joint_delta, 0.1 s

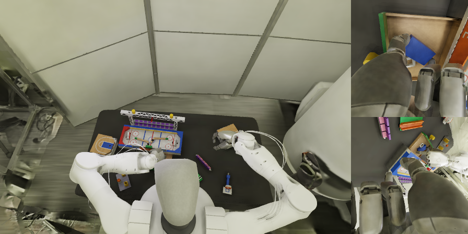R joints 105 -70 -16 105 -67 26 -9, 447 -200 218, -14 40 -91, -99 2 16, 28, tips -49 -72 197, -46 -108 197, -28 -73 99, -8 -77 94, 10 -84 84. L joints 94 -49 -36 111 -130 16 -18, 405 148 33, 30 30 -91, 74 -68 3, 60, tips -57 59 197, -56 131 196, -28 77 99, -7 79 94, 11 85 83. Camera -85 15 1320, 54 2 -84, 7 -100 2

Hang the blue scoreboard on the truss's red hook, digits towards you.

R471569502400631567569499i500500500 L538484498529516517512457
